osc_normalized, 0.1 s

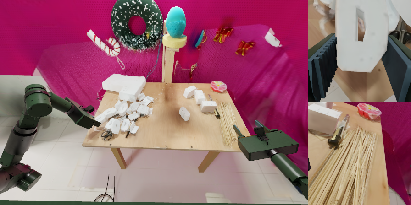R 480 -402 114, 95 -1 -32, 9 -96 28, 86. L 525 295 77, 28 -26 -92, -65 -76 1, 38. Base. Head 0 46. Camera 142 2 608, 70 1 -72, 1 -100 0

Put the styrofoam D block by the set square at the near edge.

[0.000, 0.000, 0.000, 0.000, 0.000, 0.000, -1.00, 0.000, 0.000, 0.000, 0.000, 0.000, 0.000, 0.16, 0.000, 0.000, 0.000, 0.000, 0.000]
